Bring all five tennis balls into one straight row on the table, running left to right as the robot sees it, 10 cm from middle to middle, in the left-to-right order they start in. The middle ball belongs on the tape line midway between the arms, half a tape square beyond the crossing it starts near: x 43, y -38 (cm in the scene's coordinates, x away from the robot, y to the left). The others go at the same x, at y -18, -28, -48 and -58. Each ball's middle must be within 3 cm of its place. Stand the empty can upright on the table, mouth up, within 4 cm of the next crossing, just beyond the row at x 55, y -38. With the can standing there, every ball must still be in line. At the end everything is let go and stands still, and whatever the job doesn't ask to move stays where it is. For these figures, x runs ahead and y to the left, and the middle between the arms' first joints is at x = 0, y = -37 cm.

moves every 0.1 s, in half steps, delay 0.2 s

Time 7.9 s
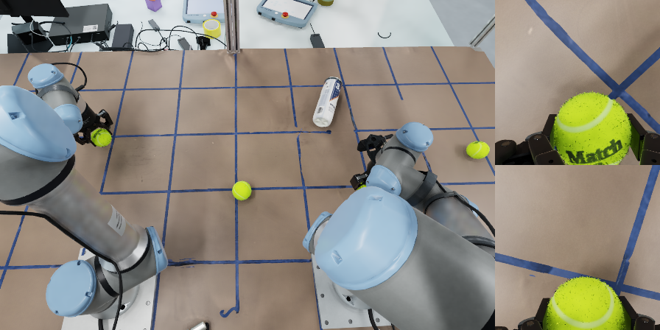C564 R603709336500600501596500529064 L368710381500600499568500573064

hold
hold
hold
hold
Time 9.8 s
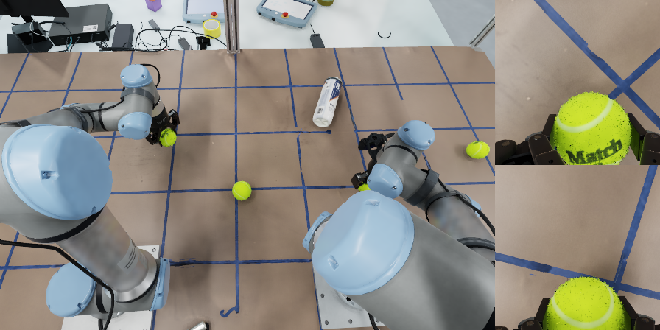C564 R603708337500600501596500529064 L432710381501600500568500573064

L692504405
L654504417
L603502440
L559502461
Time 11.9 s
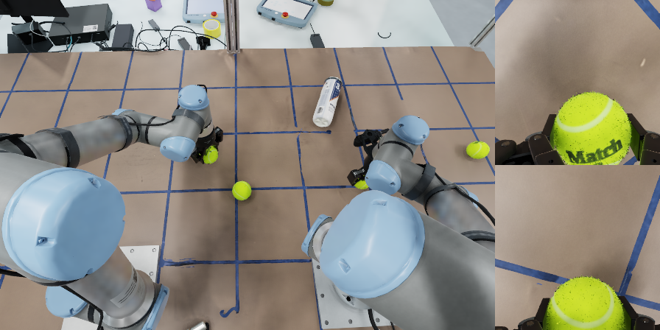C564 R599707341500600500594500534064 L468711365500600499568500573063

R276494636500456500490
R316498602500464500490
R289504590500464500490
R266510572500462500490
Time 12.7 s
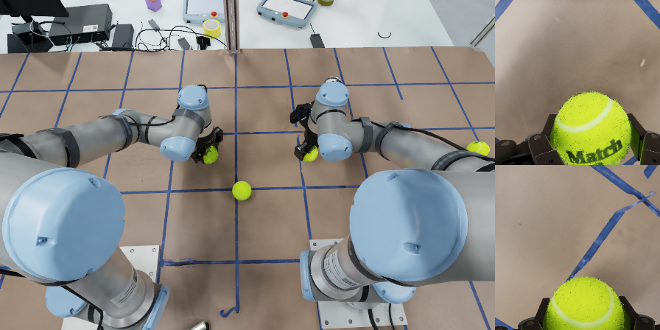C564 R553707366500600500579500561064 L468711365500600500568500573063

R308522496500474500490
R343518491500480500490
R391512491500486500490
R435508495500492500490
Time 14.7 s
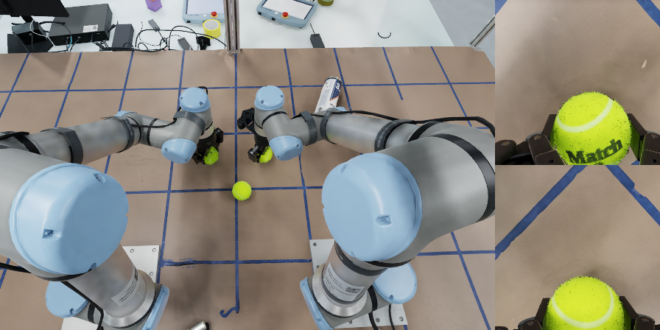C564 R517713367500600500568500574064 L468713365500600500568500573063

R502514499500500500523 L499514498500498500524
R502506499500500500523 L499506498500498500524
R502502499500500500523 L500502497500500500524
R502488499500500500519 L500488497500500500522
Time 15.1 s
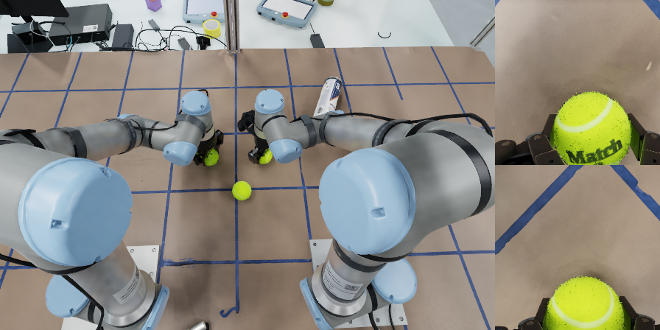C564 R518715367500600500568500574066 L468716365500600501568500574065

R502478499 L500478497500500500506
R502468499 L500468497
R501458502 L500458500
R501454502 L500454500
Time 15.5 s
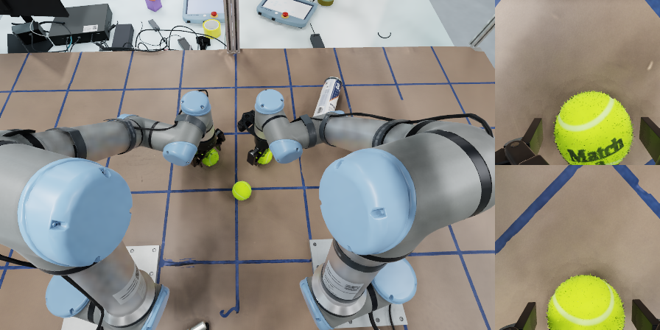C564 R518715367500600500568500574087 L468715365500600500568500574087

R500454500 L500452500
R500452500 L500452500
R500452500 L500452500
R500452500 L500452500
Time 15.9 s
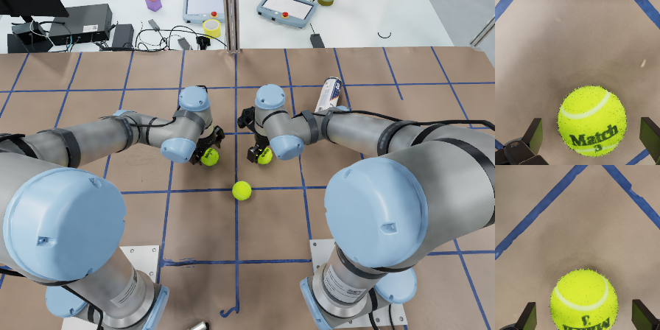C564 R518710367500600500568500574087 L468710365500600500568500574087

R500452500 L500452500
R500464500 L500464500
R500474500 L501474502
R500484500 L501484502
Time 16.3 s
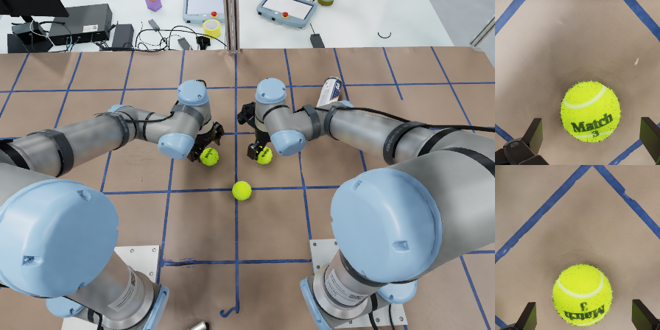C564 R518705367500600500568500574087 L467705365500600500568500574087

R500490500 L501490502
R500494500 L500494500
L500496500
hold
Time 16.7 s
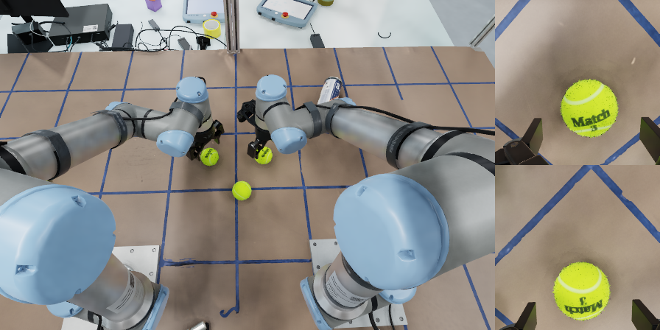C564 R518702367500600500568500574087 L468703365500600500568500574087

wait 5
R506502508
R526500530
R560500563
R605500601
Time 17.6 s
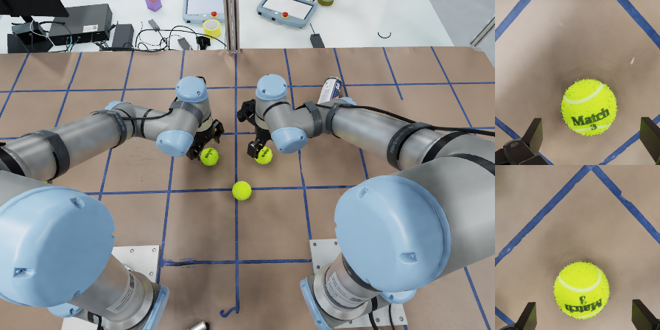C564 R518702367500600501568500574087 L468702365500600501568500574087

R656500637
R711498665
R679500634
R725500641
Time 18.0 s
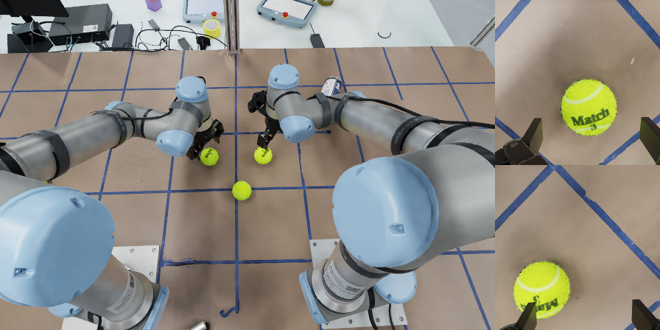C564 R529701378500600501568499574087 L468702365500600501568500574087

R774500641
R729500610
R788500610497500500500
R717502576
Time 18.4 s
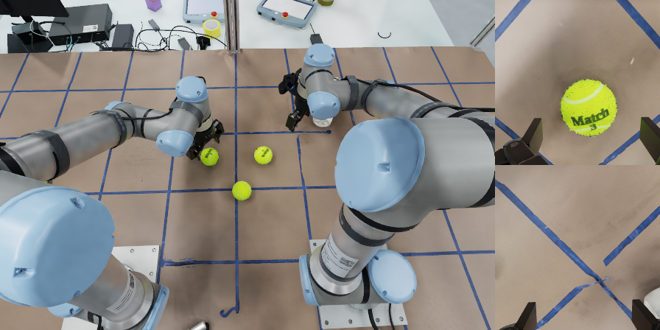C564 R555701396500600501568499574087 L468702365500600501568500574087

R783502572
R719504549
R794504541
R728504524
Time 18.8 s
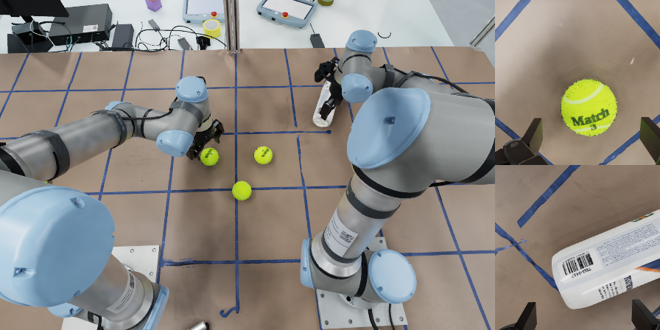C564 R585700407500600500568500574087 L468702365500600501568500574087

R801504507
R734504499
R802504476
R732504475
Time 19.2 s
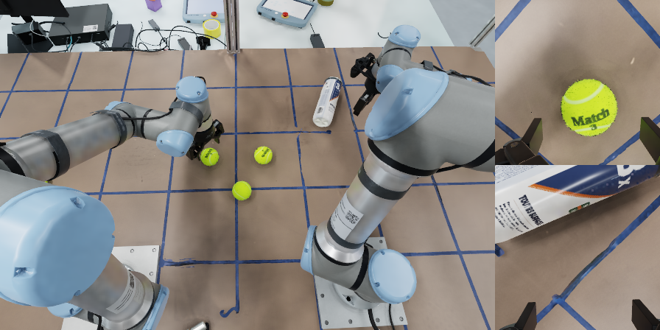C564 R617700411500600500568500574087 L468702365500600501568500574087

R791506446
R724506451
R775506419
R709506432
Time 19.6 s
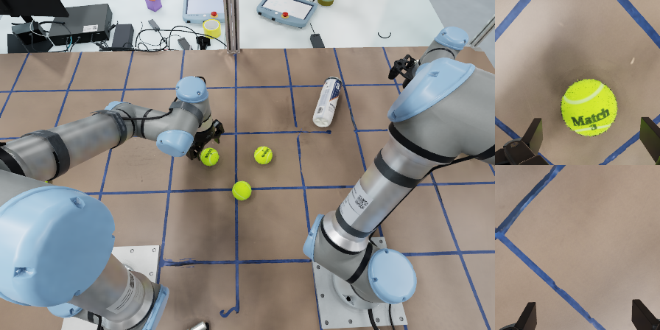C564 R648700408500600500568500574087 L468702365500600501568500574087

R751506402
R687506421
R718508392
R729508370
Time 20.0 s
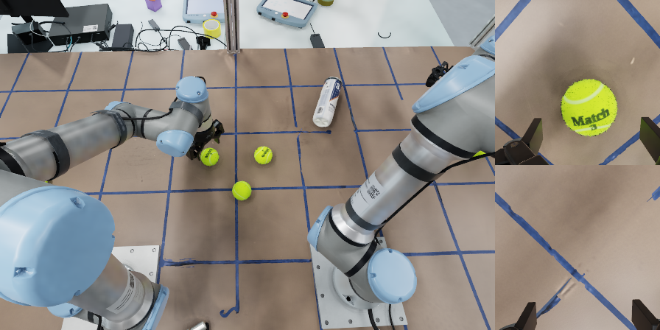C564 R677701400500600500568500574087 L468702365500600501568500574087

R684508391
R679508382
R654506391
R622506409
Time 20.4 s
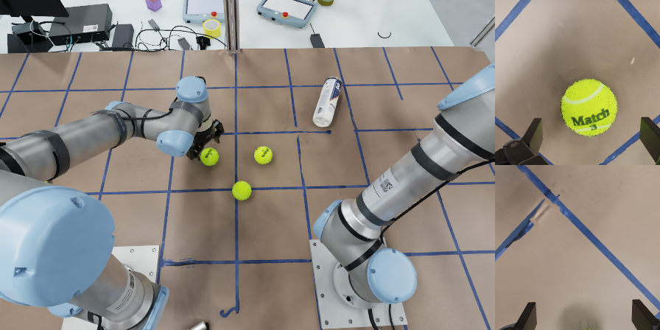C564 R702701387500600500568500574087 L468702365500600501568500574087

R583506434
R549506459
R525506477
R514504489
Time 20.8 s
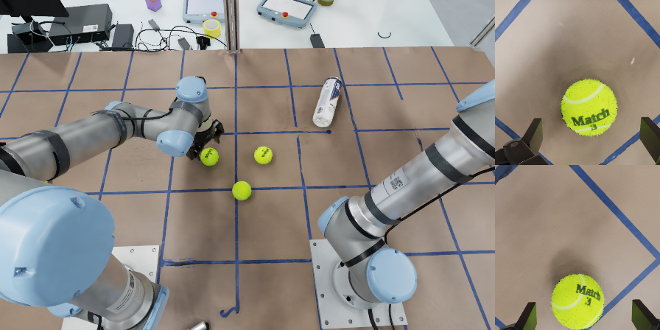C564 R718701376500600500568500574087 L468703365500600501568500574087

R506504495
R503504498
hold
hold
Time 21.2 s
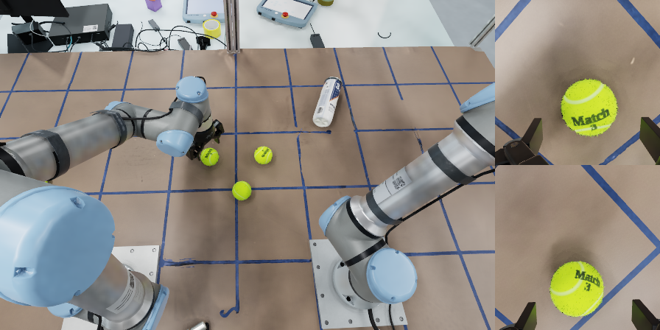C564 R720701374500600500568500574087 L468703365500600501568500574087

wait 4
L522498483
L573498440
L634498379
L681496322
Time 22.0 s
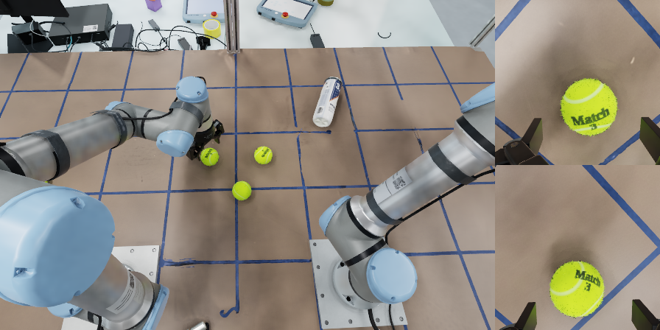C564 R720702374500600500568500574087 L468703364500600500568500574087

L652496344
L647496331
L614496354
L580498391
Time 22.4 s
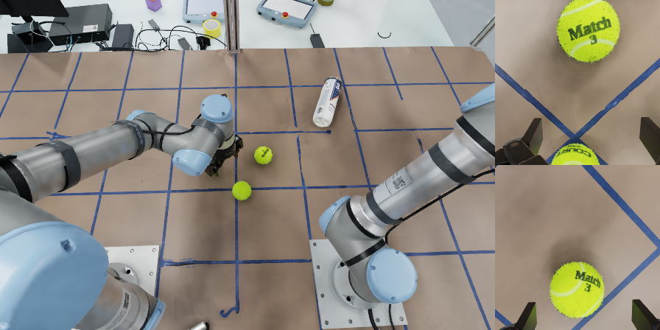C564 R720702374500600500568500574087 L486702348500600500568500574087

L550498430
L526498462
L512498480
L505498491
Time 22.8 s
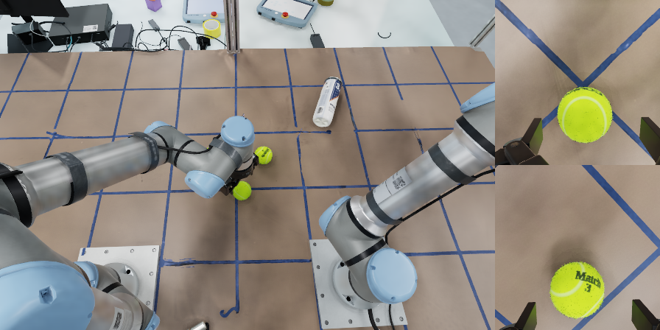C564 R720702374500600500568500574087 L497702334500600500568500574087

L502498496
hold
hold
hold
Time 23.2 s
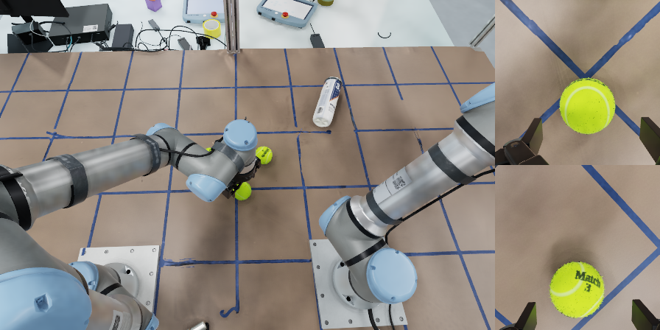C564 R720702374500600500568500574087 L498702332500600500568500574087

hold
R499512498 L498512501
R495522497 L498522501
R493532495 L497534502497502500500
R492540493 L497542502
R493546495 L497546502
R493550495 L498548501
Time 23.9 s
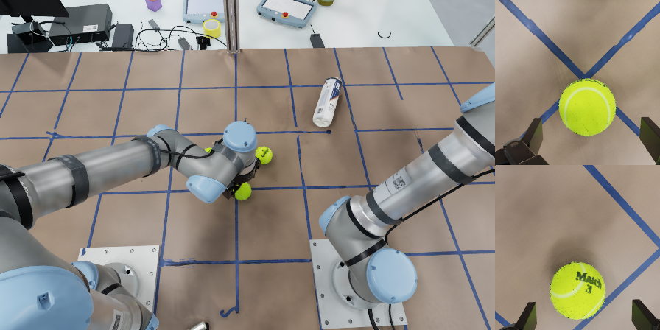C564 R720703374500600500568500574087 L498704332500600501568500574087

R495552497 L498548501
R496552498 L497548500
R498552497 L497548500
R499552498 L499548498
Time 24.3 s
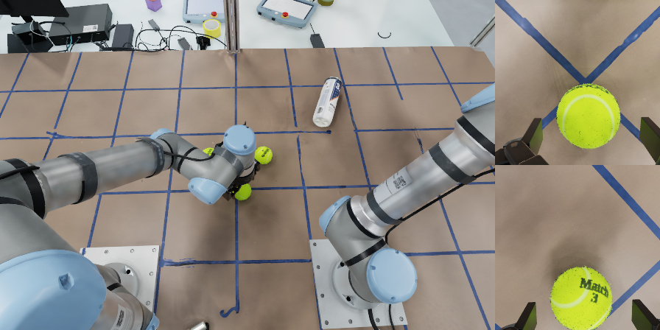C564 R719708373500600500568500574087 L498709332500600500568500573087

R499540498 L500538500
R499534498501500502460 L500532500500500500460
R499530498501500502460 L500526500500500500460
R497522500501500502460 L500518500500500500460
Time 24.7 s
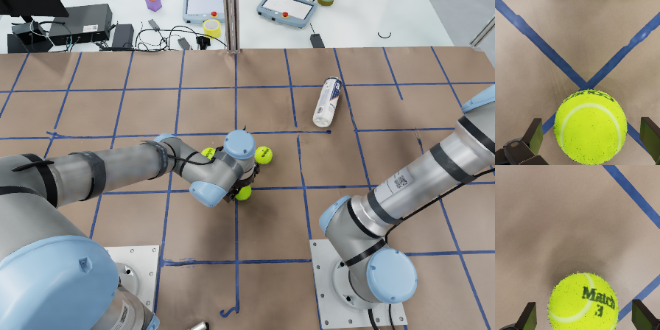C564 R719713373500600500568500574087 L498714332500600500568500573087

R497516500 L499512498
R497500500498500501460 L499500498500500500460
R497488500498500501460 L499488498500500500460
R497478500498500501460 L499480498498500501460
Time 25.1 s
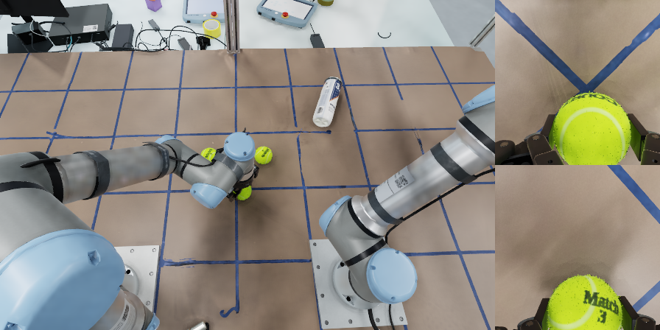C564 R719715373500600500568500574064 L498716333500600500568500573065

R497470500498500501460 L499472498498500501460
R498462501 L500466500
R500458503 L502462503
R500458503 L502462503
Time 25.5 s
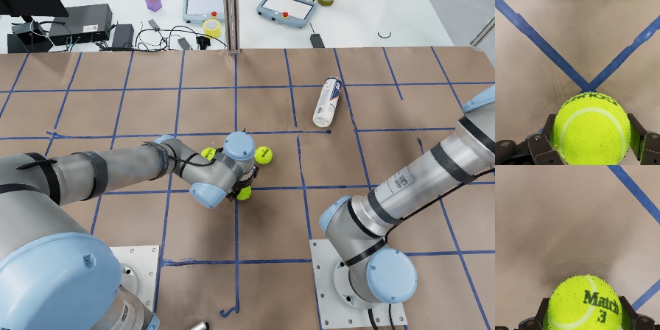C564 R719713373500600500568500574064 L497714332500600500568500573064

R500458503 L502462503
R498468501 L501470502
R498478501 L501478502
R498486501 L501486502
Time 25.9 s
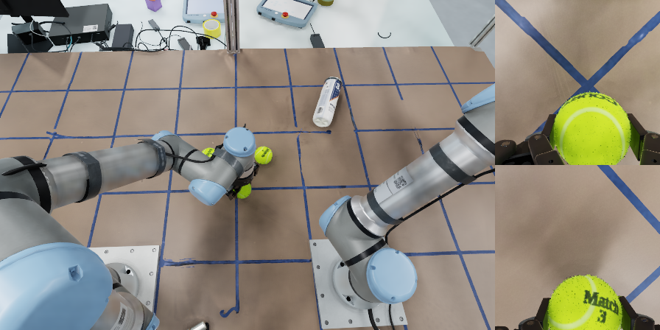C564 R719709373500600500568500574063 L497710332500600499568501573064

R500492500 L501490502
R500496500 L501494502
L501496502
hold
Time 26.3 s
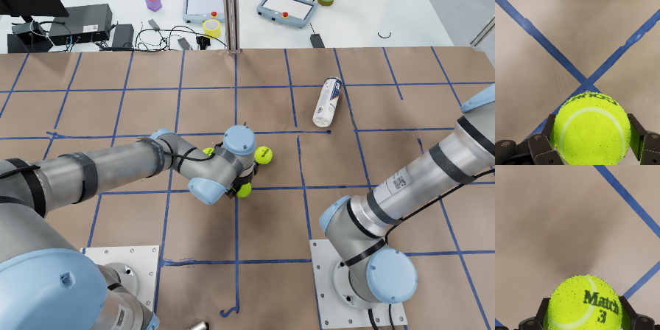C564 R719707373500600500568500574063 L497709332500600499568501573064

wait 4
L499502541
L488506634
L471516724
L470516704
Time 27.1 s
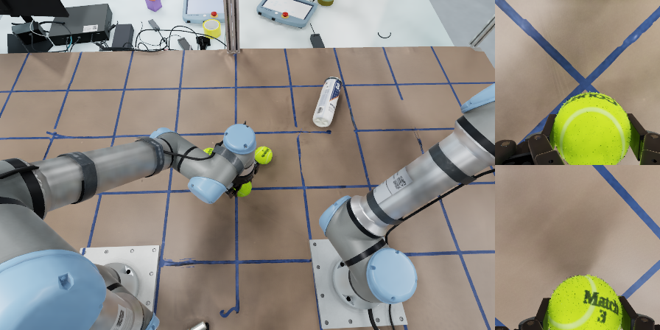C564 R719706373500600500568501574063 L498708334500600500568500573064

L461518699
L468516634
L477512587
L486508547
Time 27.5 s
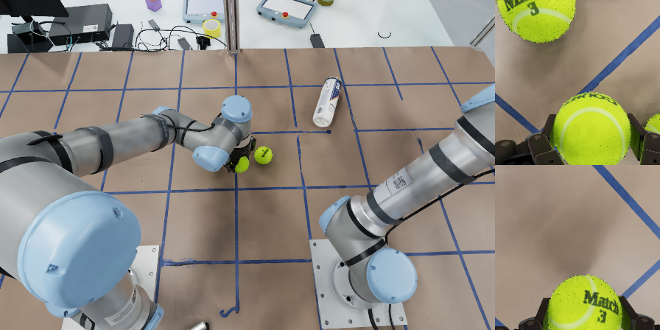C564 R719706373500600500568500574063 L495709358500600500568500573064

L493506523
L496504511
L497504505
hold
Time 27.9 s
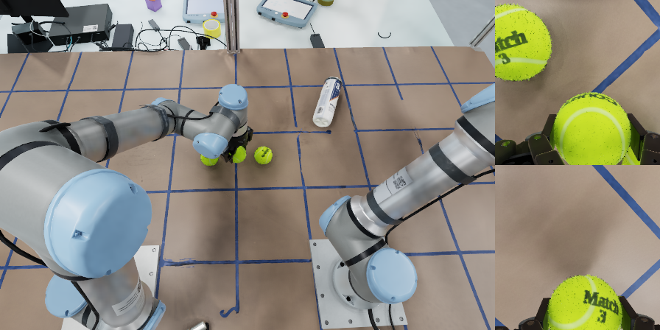C564 R719706373500600500568500574063 L493710366500600500568500573064

hold
hold
hold
R487498510
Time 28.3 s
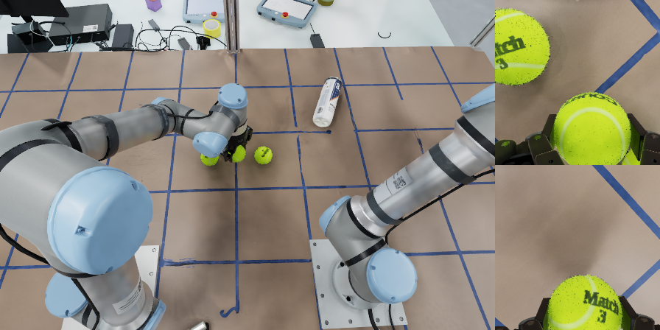C564 R719706373500600500568500574063 L492710366500600500568500573064

R452494536
R393488571
R321478608
R244468638
R281472614
R224470618
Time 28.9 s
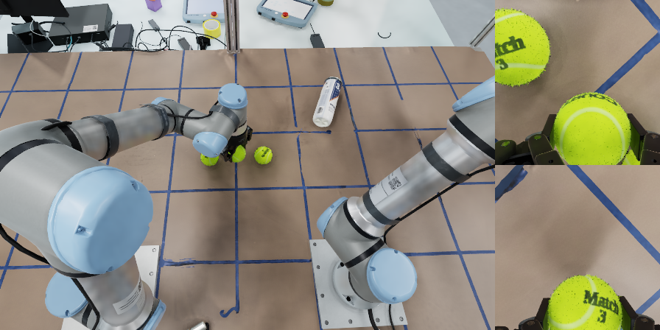C564 R708706380499600499568501574063 L492711366500600499568501573064

R292476582
R225472584
R287478559
R212474554
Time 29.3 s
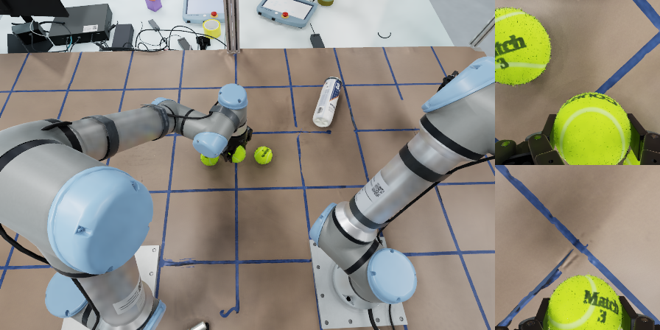C564 R678703394499600499568501574063 L492711366500600499568501573064

R276480536
R202476523
R269480511
R204478489
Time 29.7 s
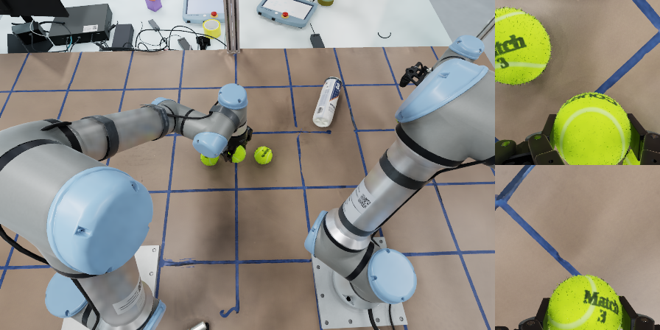C564 R648701401499600499568501574063 L492710366500600499568501573064

R272482486
R214482458
R283486460
R235486429
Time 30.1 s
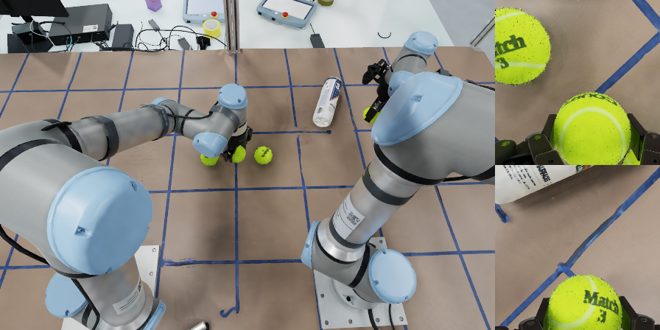C564 R616699401500600499568501574063 L493710366500600499568501573064

R301490441
R266490410
R252492382
R300492398
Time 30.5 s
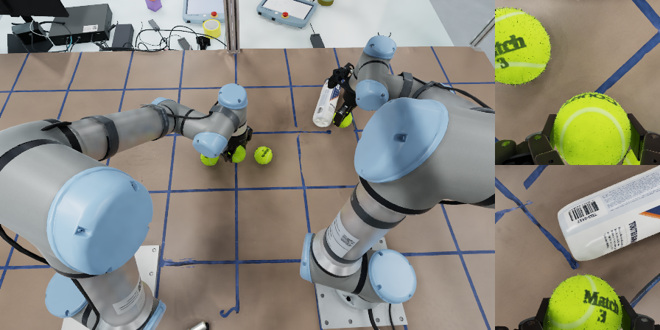C564 R587697395500600499568501574063 L493710366500600499568501573064

R301494380
R321496376
R342498380
R376498401
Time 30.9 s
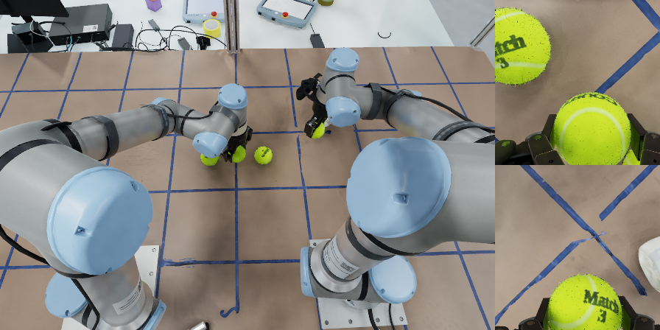C564 R561697382500600499568501574063 L493710366500600499568501573064

R418498432
R452498459
R475496479
R488496491
